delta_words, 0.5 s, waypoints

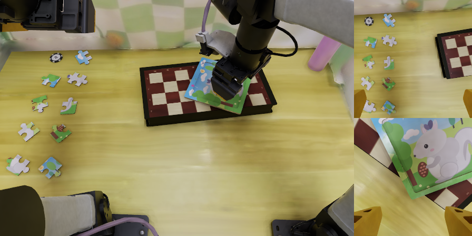R 118 442 350, -4 99 10, 68 -4 73, 62. L -208 265 337, 0 87 50, 100 2 -3, 94. Camera 582, -2 86 51, 100 2 0

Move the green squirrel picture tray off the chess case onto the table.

R left 48 down 47 away 14 tipnear 5 ccw 19 tipright 3 close 21
